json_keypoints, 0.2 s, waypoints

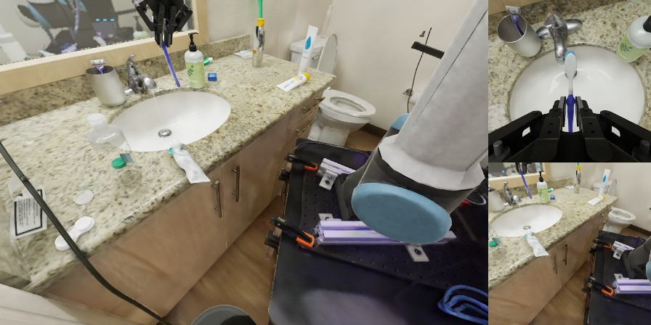R 592 -191 217, 36 -20 -91, -68 -73 -11, 12. Camera 302 347 358, 8 -70 -71, -99 -16 4
{"arm": {"points": [549.4, -167.0, 326.9, 602.9, -179.0, 219.0, 581.1, -202.4, 215.5]}}

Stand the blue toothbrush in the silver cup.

{"arm": {"points": [598.5, -176.2, 331.8, 657.7, -198.8, 229.4, 645.2, -214.3, 227.6]}}
